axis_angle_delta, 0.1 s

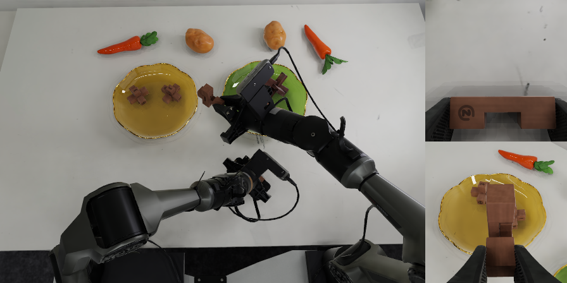R 320 -26 252, 55 67 -50, 77 -63 0, 18. L 227 -113 13, 36 -34 -87, -71 -70 -2, 61. Camera 0 0 850, 37 -1 -93, -2 -100 0

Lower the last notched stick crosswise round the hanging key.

right position: 0.0 0.0 0.0; rotation: -0.31 -0.76 -0.57 0.1; gripper: 0.3
left position: 0.2 -0.1 0.1; rotation: -0.81 -0.01 -0.58 0.6; gripper: 5.0
